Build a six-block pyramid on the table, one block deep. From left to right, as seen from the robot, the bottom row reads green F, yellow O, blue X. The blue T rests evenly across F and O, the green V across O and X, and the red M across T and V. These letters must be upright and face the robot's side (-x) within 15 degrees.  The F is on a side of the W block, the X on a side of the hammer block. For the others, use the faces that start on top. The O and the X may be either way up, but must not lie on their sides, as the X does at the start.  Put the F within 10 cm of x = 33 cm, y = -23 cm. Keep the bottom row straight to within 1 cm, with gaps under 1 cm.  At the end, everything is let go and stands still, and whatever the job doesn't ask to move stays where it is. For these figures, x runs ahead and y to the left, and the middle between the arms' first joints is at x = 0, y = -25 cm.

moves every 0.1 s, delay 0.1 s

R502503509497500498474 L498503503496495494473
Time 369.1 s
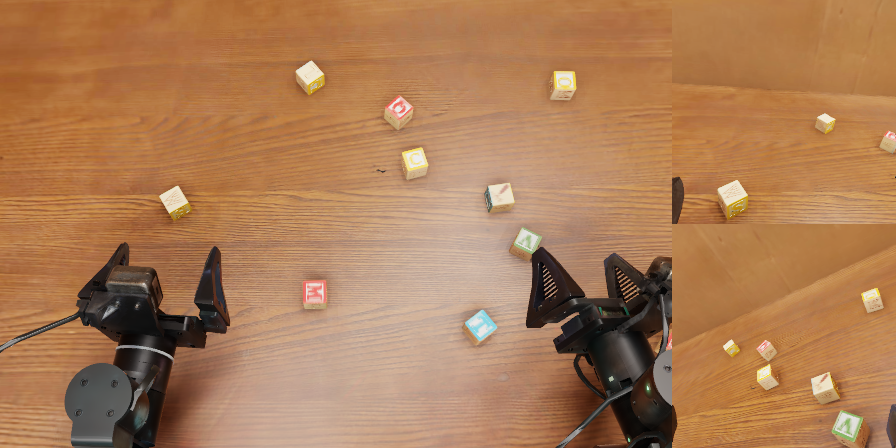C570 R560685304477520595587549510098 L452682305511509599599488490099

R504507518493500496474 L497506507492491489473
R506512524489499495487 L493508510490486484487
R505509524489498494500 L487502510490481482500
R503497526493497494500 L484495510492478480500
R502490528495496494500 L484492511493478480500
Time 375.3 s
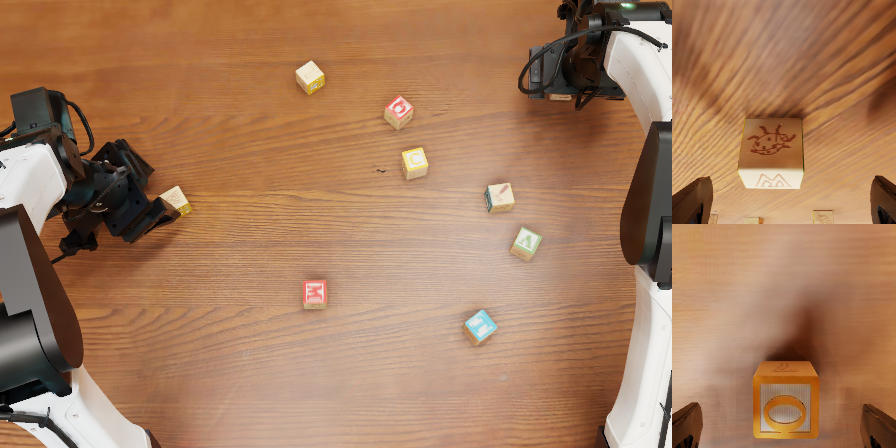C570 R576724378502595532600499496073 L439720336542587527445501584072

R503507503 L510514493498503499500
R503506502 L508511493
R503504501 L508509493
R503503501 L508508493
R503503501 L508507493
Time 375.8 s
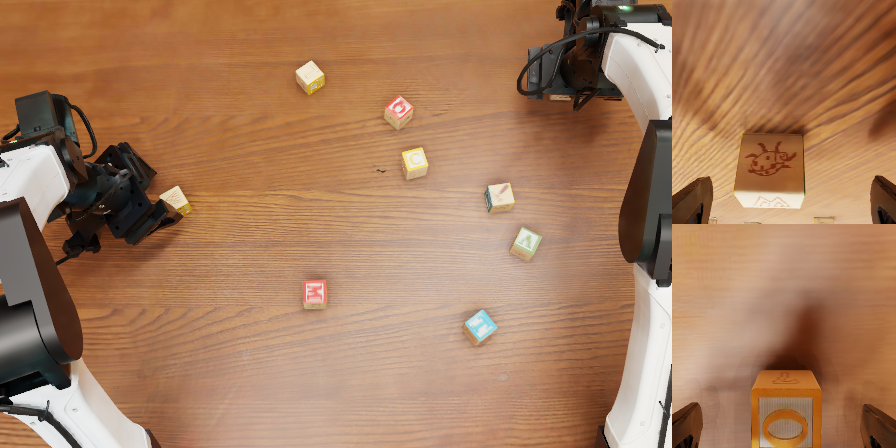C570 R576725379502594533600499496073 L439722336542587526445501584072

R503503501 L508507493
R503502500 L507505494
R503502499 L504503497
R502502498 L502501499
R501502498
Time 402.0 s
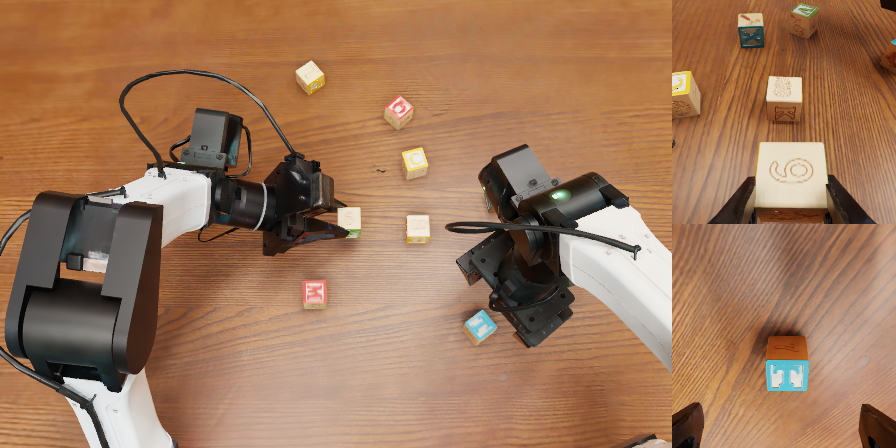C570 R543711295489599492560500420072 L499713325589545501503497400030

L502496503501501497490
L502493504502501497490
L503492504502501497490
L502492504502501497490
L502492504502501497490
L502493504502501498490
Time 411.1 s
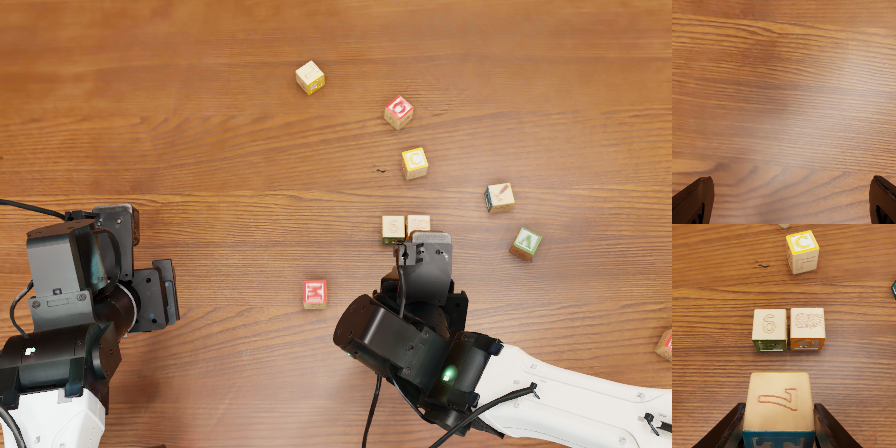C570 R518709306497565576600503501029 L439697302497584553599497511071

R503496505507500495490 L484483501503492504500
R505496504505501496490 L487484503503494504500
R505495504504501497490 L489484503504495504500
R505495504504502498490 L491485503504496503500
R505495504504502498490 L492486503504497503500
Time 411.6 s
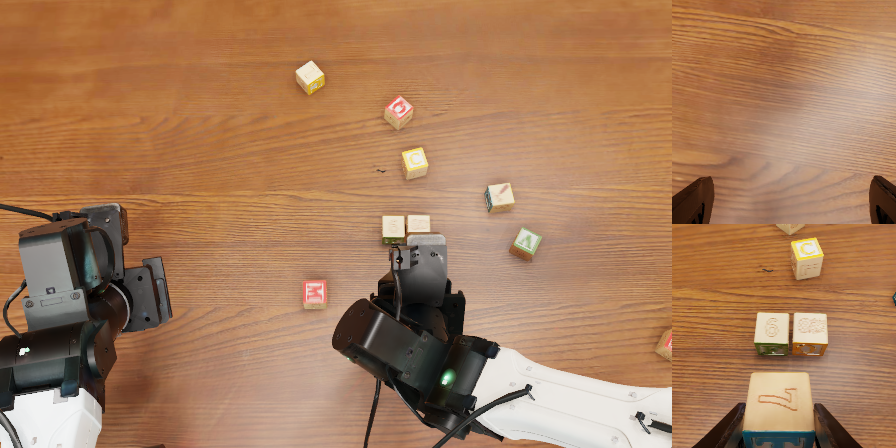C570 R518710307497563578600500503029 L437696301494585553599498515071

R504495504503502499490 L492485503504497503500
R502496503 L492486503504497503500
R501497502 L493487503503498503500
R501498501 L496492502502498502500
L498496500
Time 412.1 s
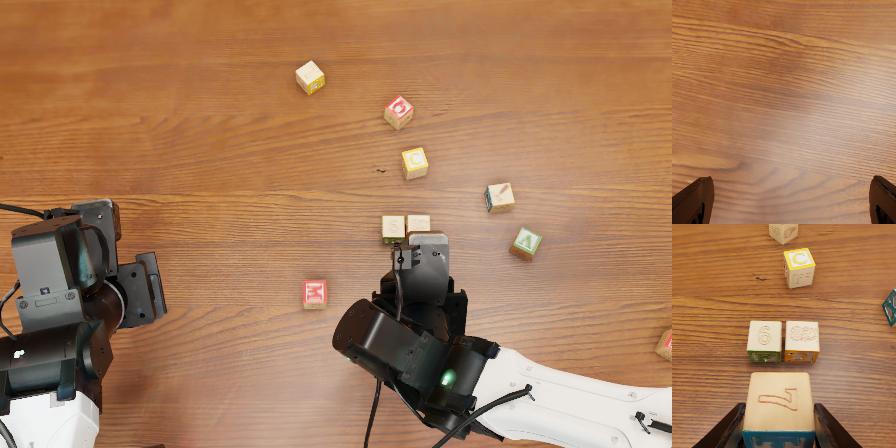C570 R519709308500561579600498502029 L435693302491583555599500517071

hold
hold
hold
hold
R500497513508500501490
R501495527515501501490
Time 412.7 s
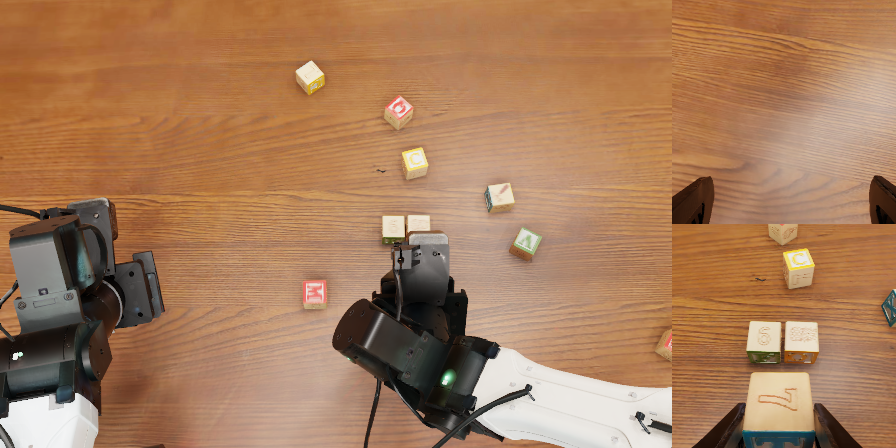C570 R517708309497558581600503502029 L435693302490583555598500518071

R506498533519501496490
R512506534518502490490
R513516529517501487490
R512522524514501486490
R511526514508500484490
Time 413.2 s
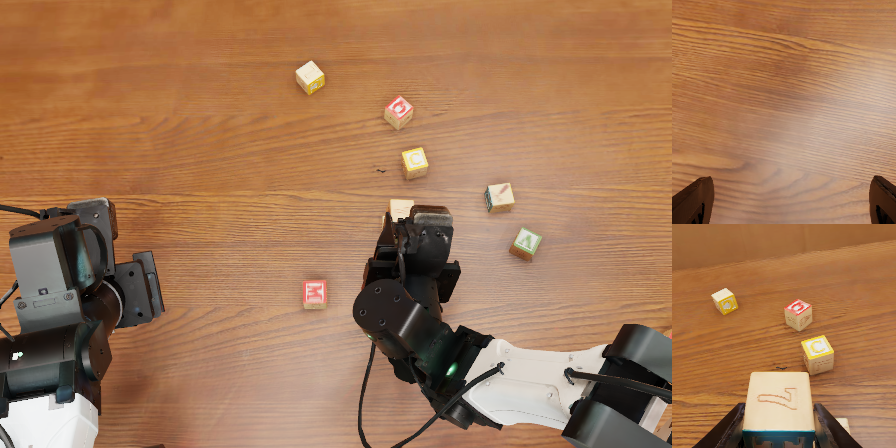C570 R517705324497527596599510501029 L435693302490583555598500518071

R509528506502499485490
R506524502499499489490
R504523500498499492490
R503518500498500495490
R503514500498500496490
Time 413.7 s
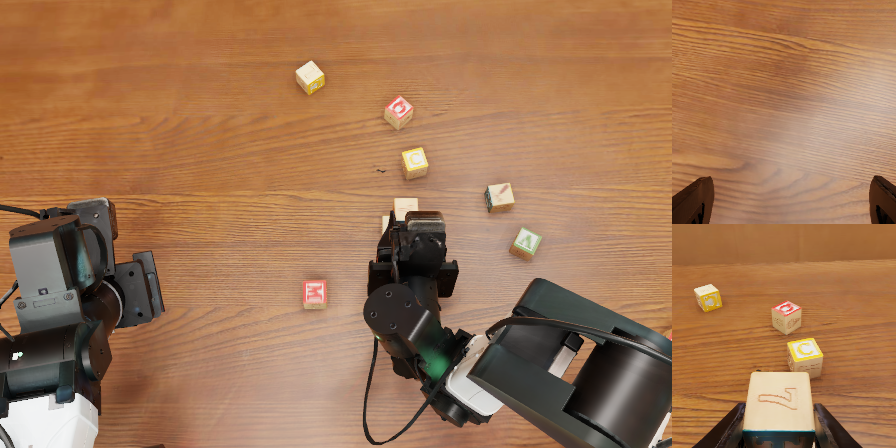C570 R518711325498525597600501501029 L435693302490583555598500518071

R503510500
R502508500
R503508500
R503512500
R503515500
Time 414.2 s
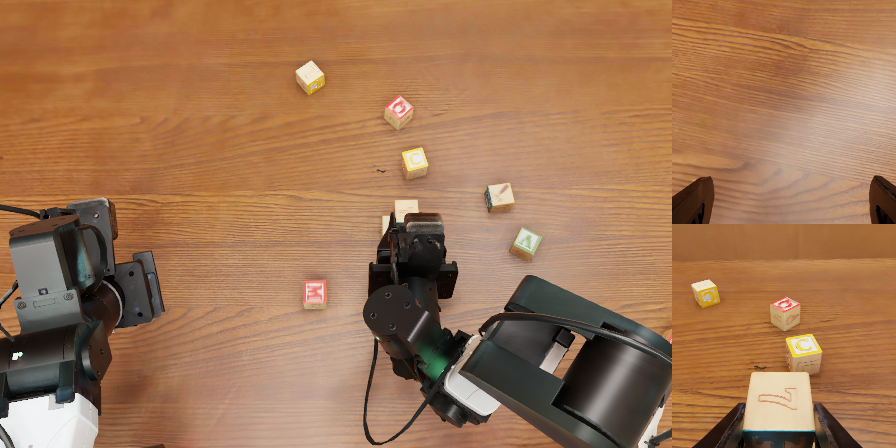C570 R518713325499525597600500501029 L435693302490583555598500518071

R502514500
R501512500
R501512500
R501512500
R501509500
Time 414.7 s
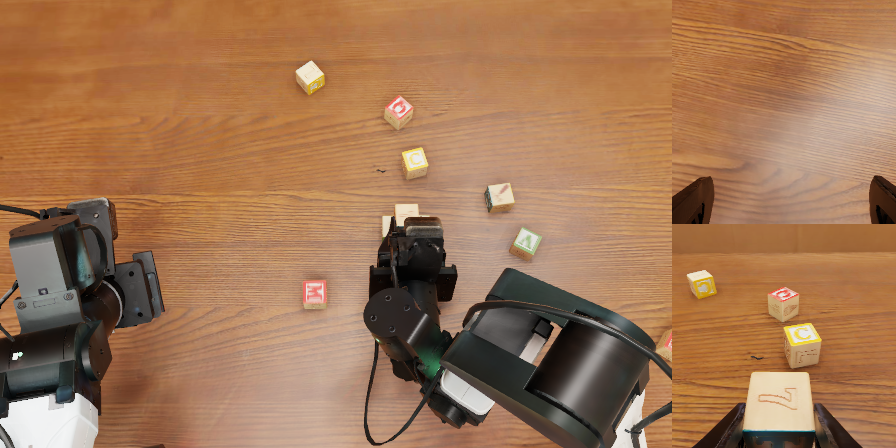C570 R519716325499526597600500501029 L435693302490583555598500518071

R501506500
R500504500
R500504500
R500504500
R500504501
R500503501
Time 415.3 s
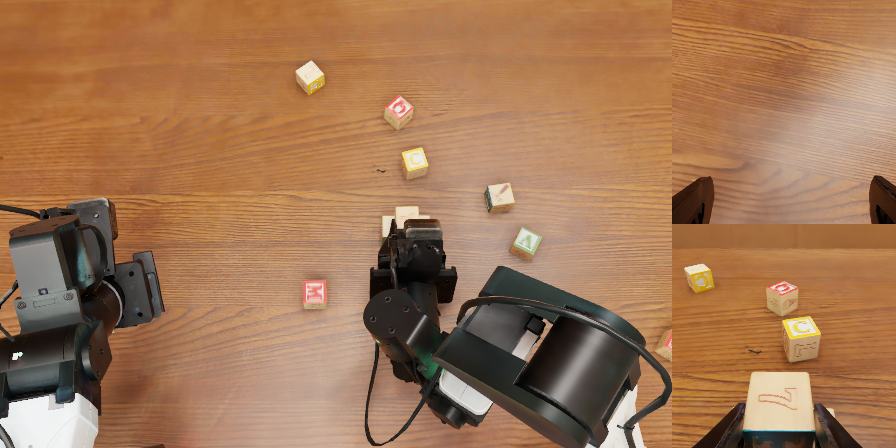C570 R519717325499527596600499501029 L435693302490583555598500518071

hold
hold
hold
hold
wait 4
R499499500500500501540
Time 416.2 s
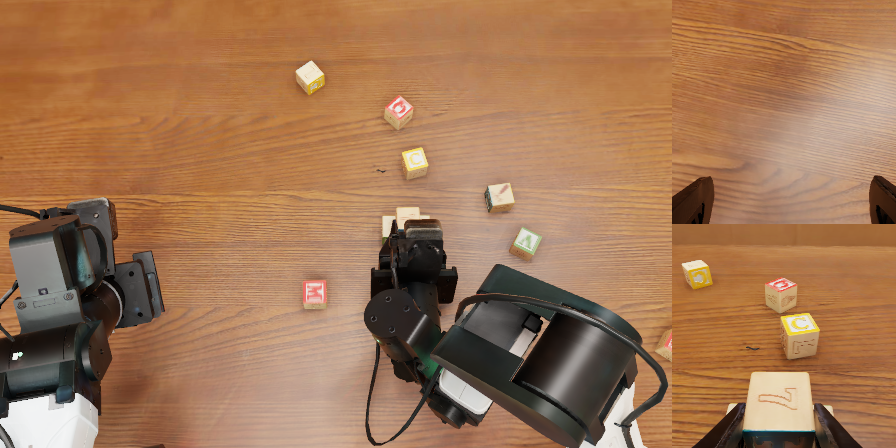C570 R519718325499527596600498501029 L435693302490583555598500518071

R499499500500500501540
R499499500500500501528
R499499500500500500506
hold
hold
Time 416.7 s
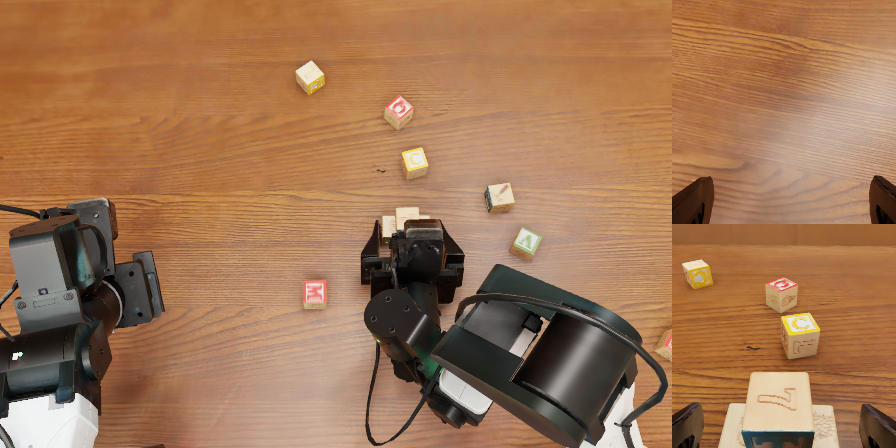C570 R519718325499527596600498501072 L435693302490583555598500518071

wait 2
R498493495
R497486490
R501474485500502503500
R505466480499505505500
R518466479496511507500
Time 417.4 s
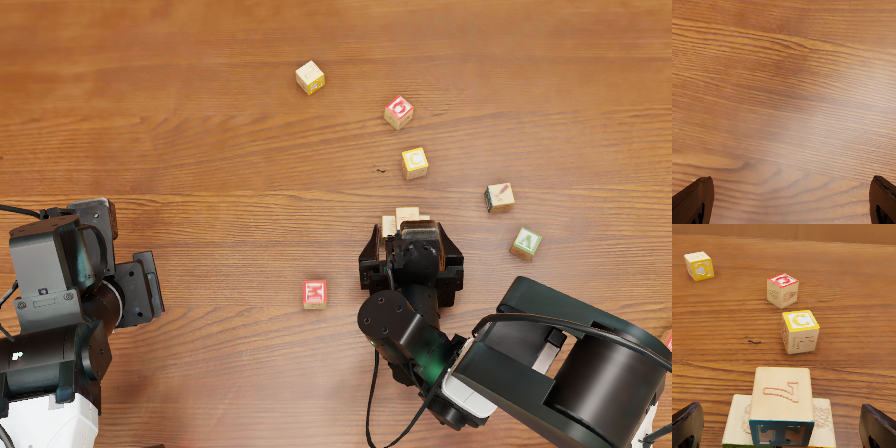C570 R519714322500532595600493502072 L435693302490583555598500518071

R529469480495517509500
R535473485496521513500
R533475491498523516500
R533483494498523517500
R534490496498523516500
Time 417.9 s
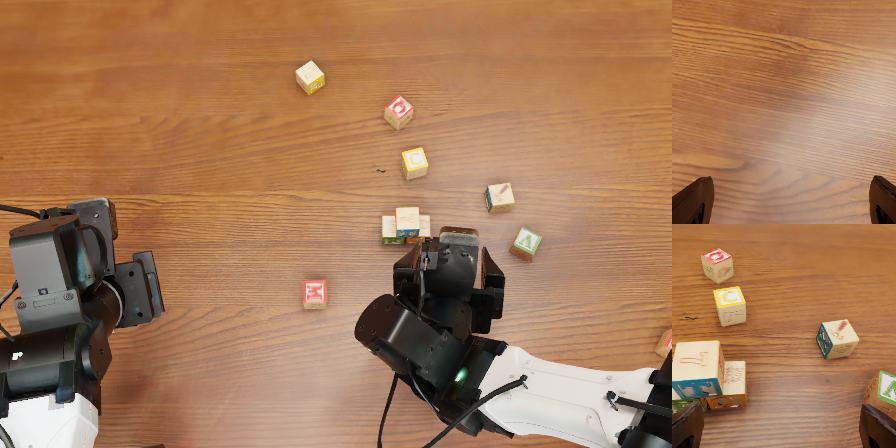C570 R536708312523548584597490479072 L435693302490583555598500518071

R522492500501517514500
R518497500500515513500
R517501499498513510500
R520503499497513509500
R511500501499509508500
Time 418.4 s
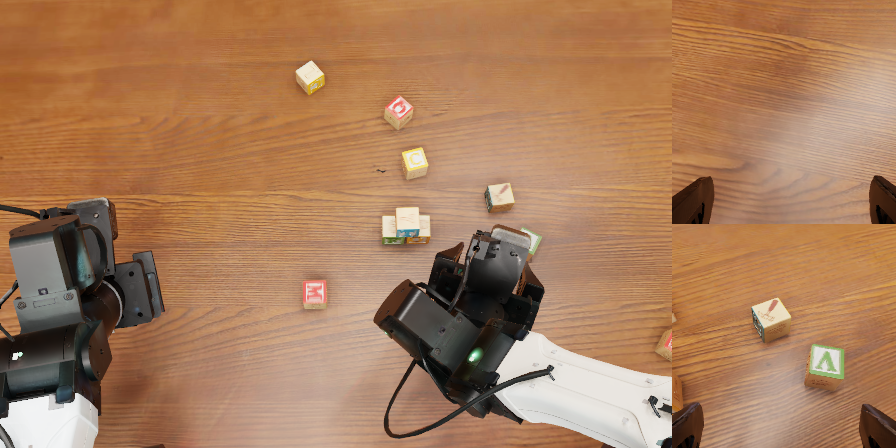C570 R546710310534555576593495463072 L435693302490583555598500518071

R507501501500508507500
R506502501500507506500
R508503501499507505500
R508504500499506503500
R507504500499505502500
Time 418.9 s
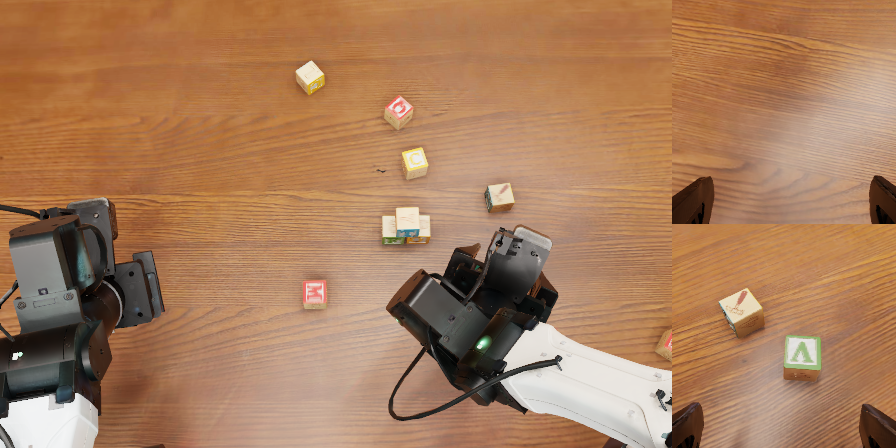C570 R549712310537559571589499455072 L435693302490583555598500518071

R506504500499505502500
R508505499498505501500
R507505500498505501500
R504503501499504501500
R502501501
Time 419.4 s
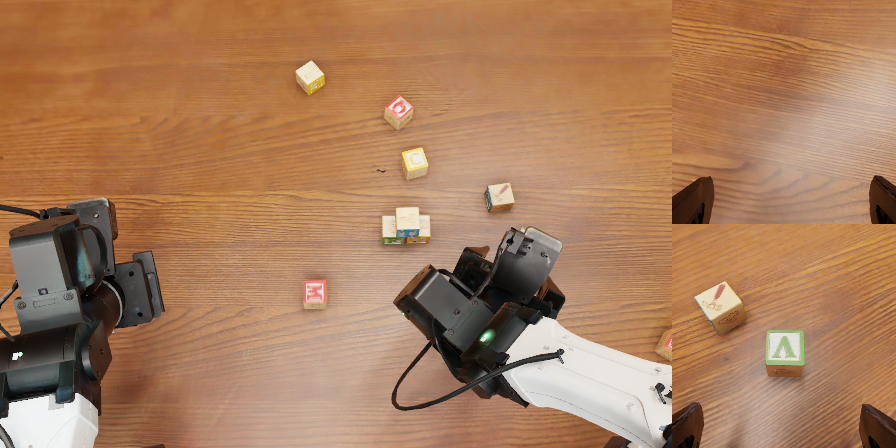C570 R552714309539563567587498451072 L435693302490583555598500518071

hold
R501499502
R501499502
R501499502
R501499502
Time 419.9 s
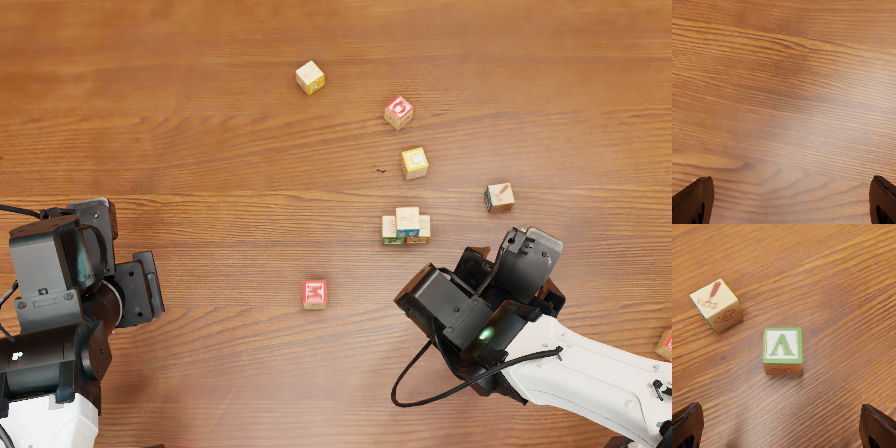C570 R552714309539563567587499450072 L435693302490583555598500518071

R501499501
hold
hold
hold
hold
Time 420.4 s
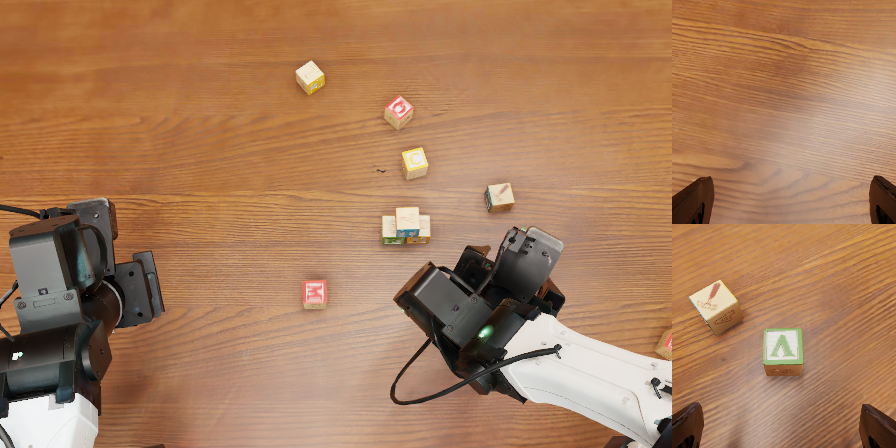C570 R552714309540563567586499450072 L435693302490583555598500518071

R506506510505499497500
R510511518508499495500
R516514511504498492500
R521520502499497487500
R516519502500497489500
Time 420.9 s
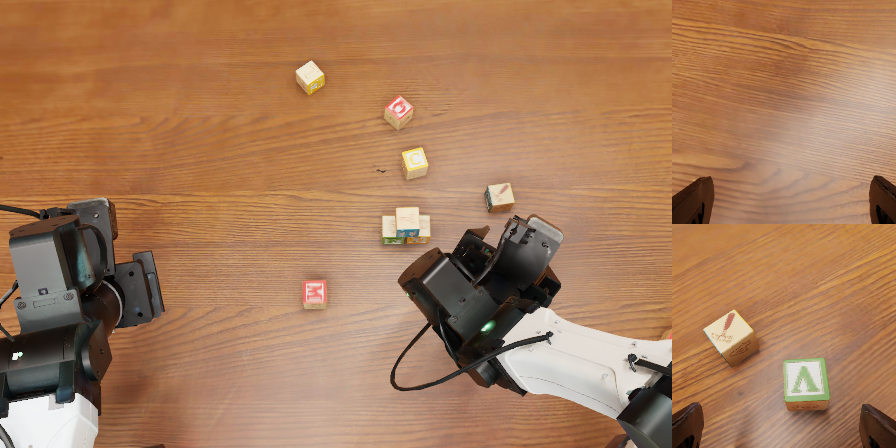C570 R552716317540555574585507449072 L435693302490583555598500518071

R515520501499497490500
R515519498498498490500
R513514495497498492500
R511513494496498493500
R510512495497498495500
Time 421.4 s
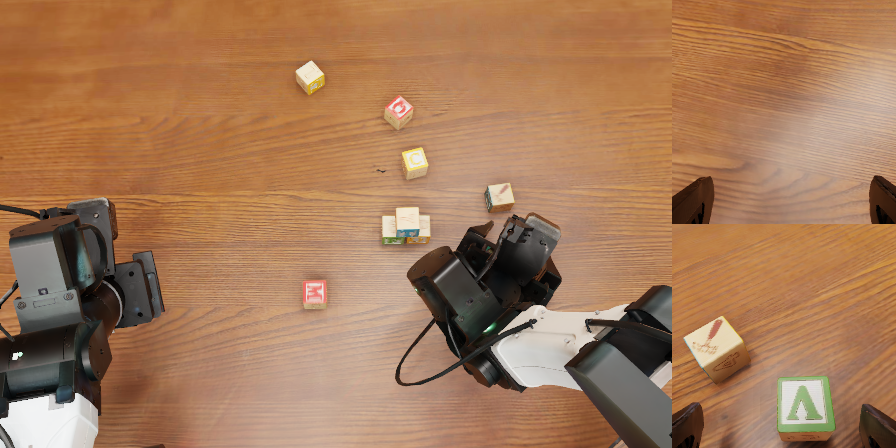C570 R555721320542550576586504449072 L435693302490583555598500518071

R509513496497498496500
R510514495496498496500
R509515495496498496500
R507513493495498496500
R506511491495498497500
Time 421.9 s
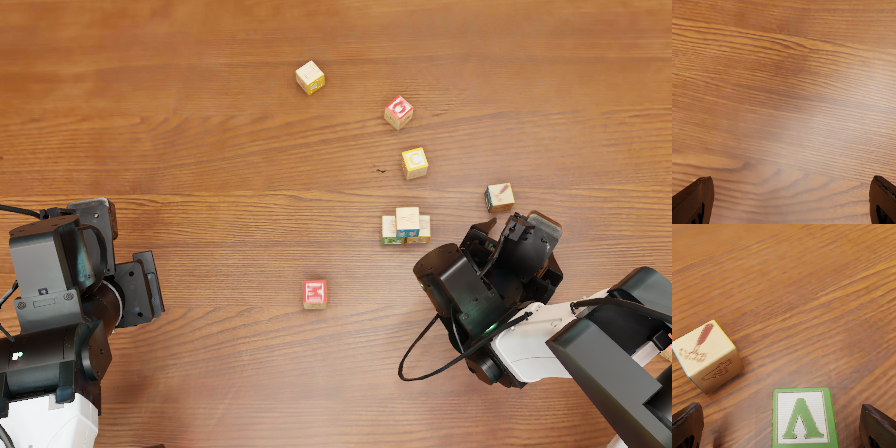C570 R556724322543549576586503449072 L435693302490583555598500518071

R505508492496498498500
R505508492496498498500
R505507492496498498500
R504507492496498498500
R503506494497498499500
R501504496
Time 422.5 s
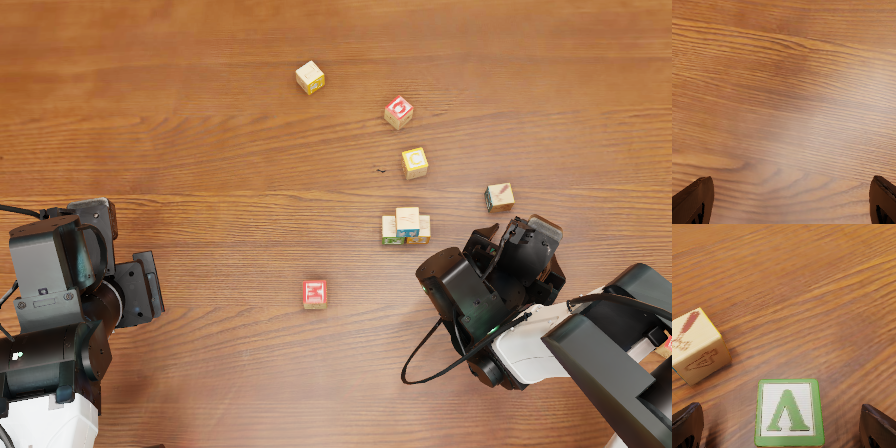C570 R558725320543550575587500450072 L435693302490583555598500518071

R500502498
hold
hold
hold
R500500500500500500460
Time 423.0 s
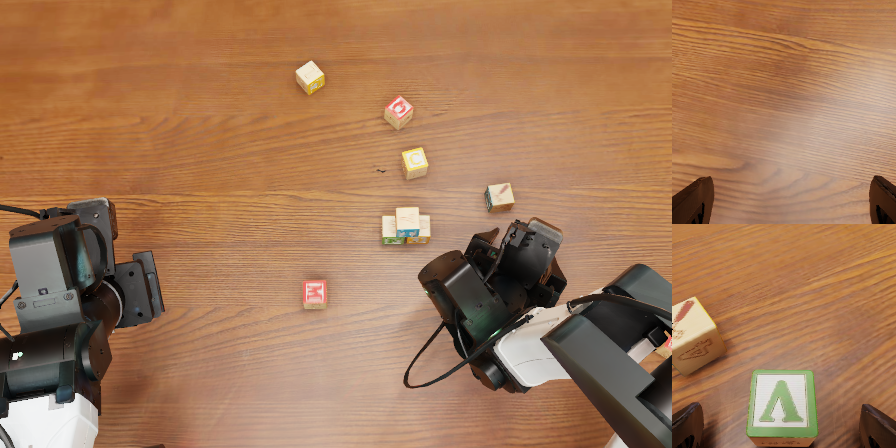C570 R558726320543551575587499451062 L435693302490583555598500518071

R500500500500500500460
R500499500500500500465
R500499500500500500483
R500500500500500500488
R500499500501500500489
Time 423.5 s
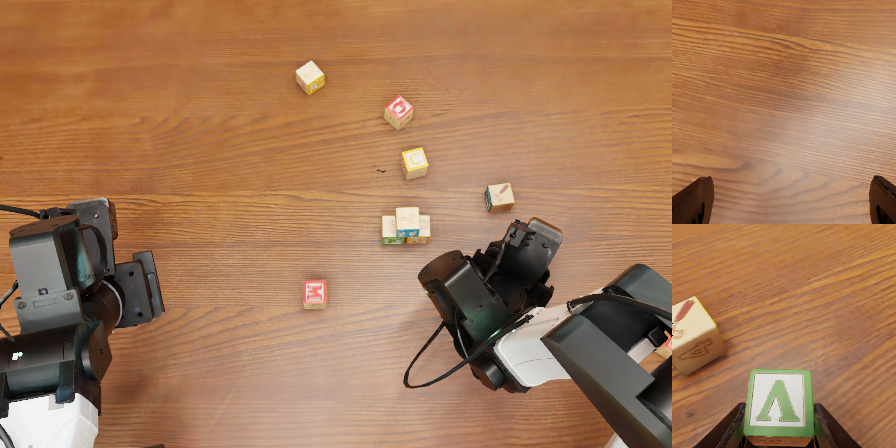C570 R558726320543551575587499451028 L435693302490583555598500518071

R500499500500500500489
R500491500
R500482501
R489477497496501505490
R476474495493501510490
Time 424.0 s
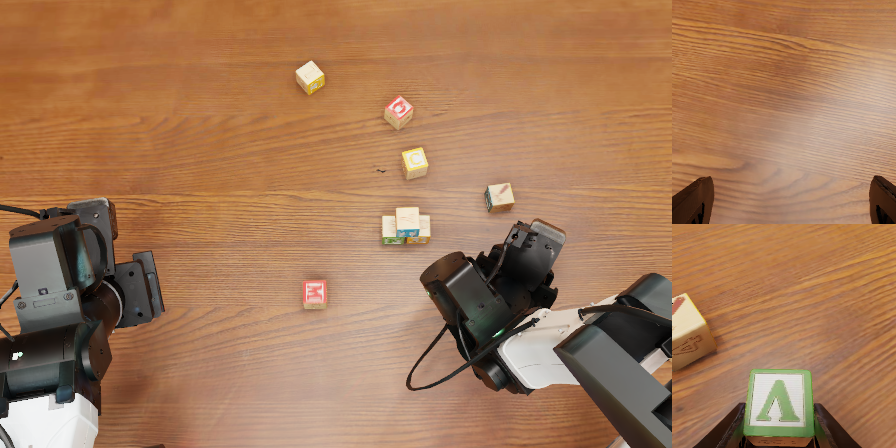C570 R560724316546555570587490451028 L435693302490583555598500518071

R461474496493503518490
R451475497493505524490
R450481494491507526490
R449485491489508526490
R448488488488508526490
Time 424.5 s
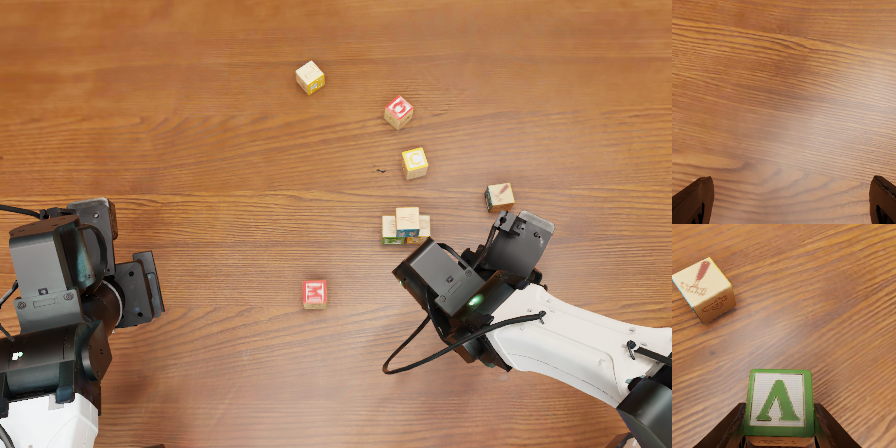C570 R547717310538576553585493449028 L435693302490583555598500518071

R448489486487507525490
R449493484485507524490
R450495482483506522490
R450497480481506521490
R450498478480505521490
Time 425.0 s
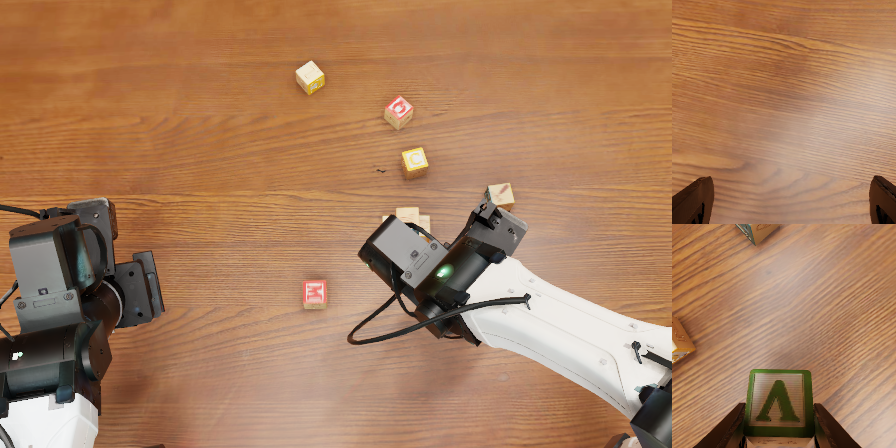C570 R532715303521593531582501443028 L435693302490583555598500518071

R450498478480505520490
R450498476480505520490
R450499476479505519490
R451499475478505519490
R451499474478505519490
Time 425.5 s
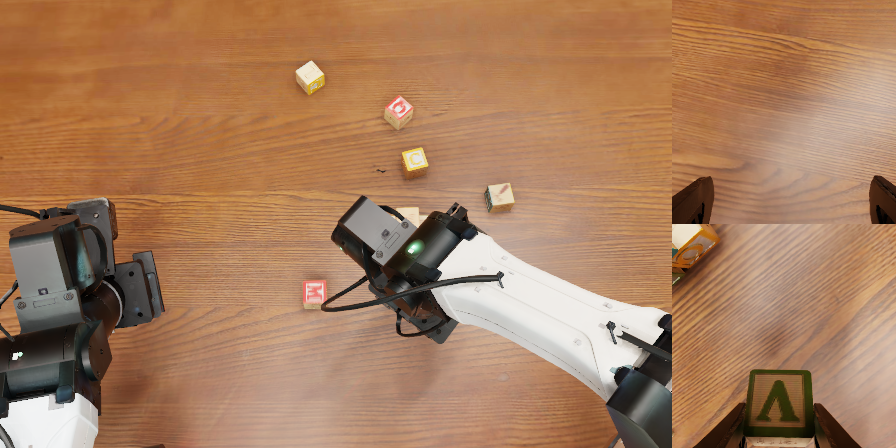C570 R518716296503600509579503438028 L435693302490583555598500518071

R451499473478504519490
R451499473478504519490
R451500473477504518490
R452501473477504518490
R453501475479504518490
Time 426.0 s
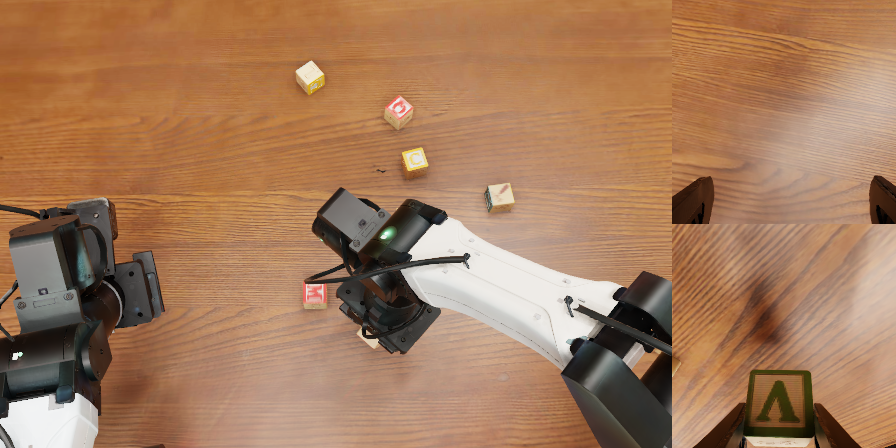C570 R505719288484597482575500434028 L435693302490583555598500518071

R461498480483503515490
R468500484486502512490
R472502488489502510490
R474504489490502509490
R478503489491501508490
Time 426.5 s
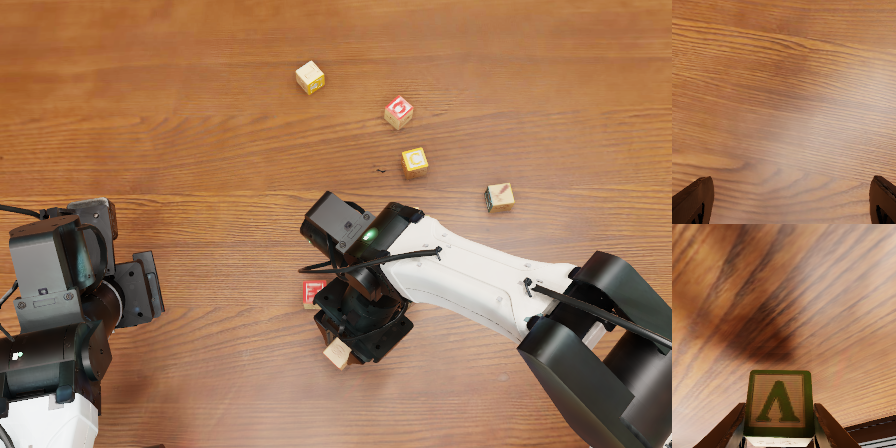C570 R496722283470590469572500431028 L435693302490583555598500518071

R484503491493501505490
R488505492495500503490
R491506493496500502490
R493508493496500502490
R494509492496500501490
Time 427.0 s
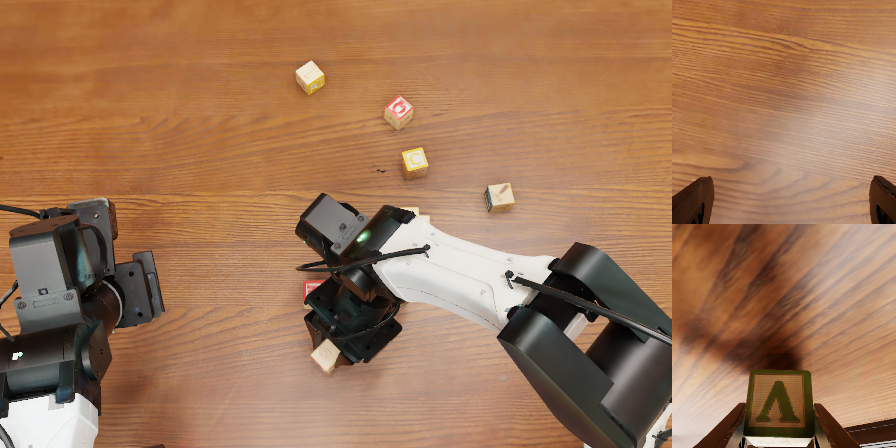C570 R493724283466588467572502430028 L435693302490583555598500518071

R496508491496500500490
R497506491496500500490
R497503491496500500490
R497503491496500500490
R497503491497500500490
